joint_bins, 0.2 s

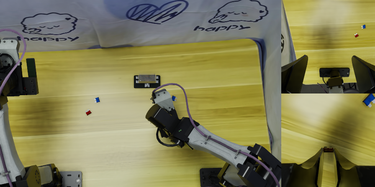R joints 54 83 46 -30 14 30, 189 -90 50, 43 17 -89, 36 -93 -1, 18. L joints 11 85 109 -86 6 10, 277 351 303, 47 -2 -88, -1 -100 2, 87. Camera -21 2 1338, 25 -1 -97, -2 -100 0

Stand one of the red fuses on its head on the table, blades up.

128 117 114 152 122 105 0 128 128 128 128 128 128 255
